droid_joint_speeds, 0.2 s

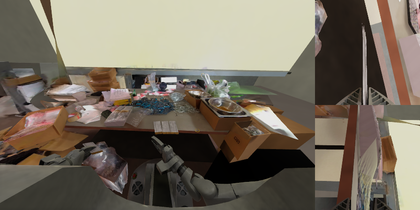R joints -62 -49 -95 -108 -43 -36 -40, 187 51 26, 78 63 1, 0 -1 100, 26. L joints 124 -5 -51 -130 -110 49 34, 111 437 33, 84 0 -55, 53 -24 81, 5. Base. Camera -237 23 564, 86 0 -51, 0 -100 0

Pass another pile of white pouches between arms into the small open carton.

[-0.07, -0.09, 0.04, -0.03, 0.06, -0.06, -0.09, 0.77, 0.13, 0.13, 0.01, -0.09, -0.10, -0.19, 0.23, 0.98, 0.000, 0.000, 0.00]
